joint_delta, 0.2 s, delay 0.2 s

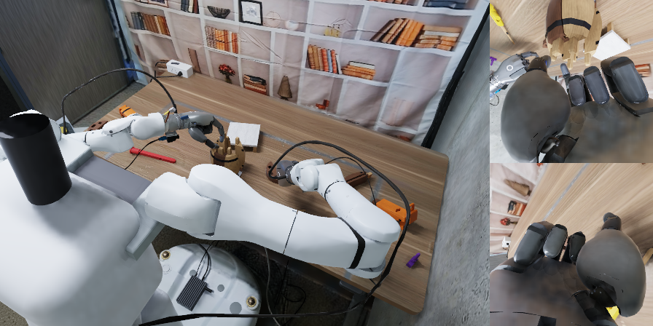R joints 5 -84 -88 -120 -106 22 -4, 526 -273 81, 81 -30 -50, -21 -95 23, 54, tips -67 -132 233, -65 -198 232, -28 -136 138, -7 -141 132, 7 -152 120. L joints 51 54 37 -146 28 44 -15, 448 14 194, 6 -49 -87, 99 12 1, 22, tips -63 150 219, -63 182 219, -32 148 126, -15 158 120, 5 162 111. Camera -231 -439 965, 60 31 -73, 46 -89 0

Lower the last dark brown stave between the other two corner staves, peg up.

R470503495595541399492503t500500500i500500500 L500500500500500500500503t500501500i500500500m500500500
